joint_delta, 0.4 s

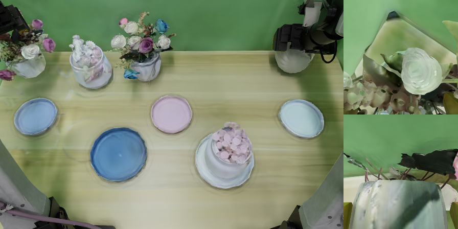R joints -13 120 89 -26 -4 -8, 515 -335 73, 55 -5 -83, -7 -100 1, 89. L joints 24 122 116 -64 -4 -11, 445 441 150, 28 21 -94, 59 -81 -1, 77. Camera 1 2 589, 48 2 -88, 3 -100 -1

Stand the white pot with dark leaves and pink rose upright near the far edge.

R501523506495496501495 L489518455530515516459
